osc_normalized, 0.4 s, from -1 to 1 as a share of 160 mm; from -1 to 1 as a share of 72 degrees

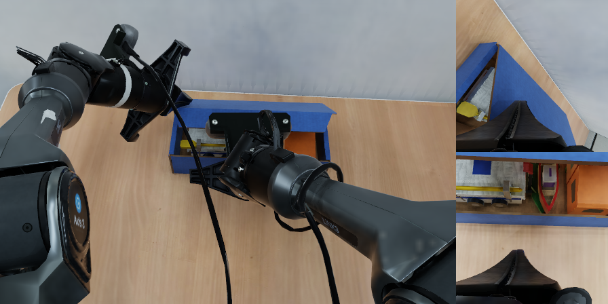R 311 17 71, 45 2 -89, 4 -100 0, 0. L 416 127 140, 53 -46 -72, 51 -50 70, 0. Camera -30 23 655, 56 4 -83, 7 -100 0

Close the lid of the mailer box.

[-0.001, 0.000, -0.004, 0.001, -0.002, -0.001, 1.00, -0.034, 0.003, -0.072, -0.009, -0.014, -0.032, 1.00]
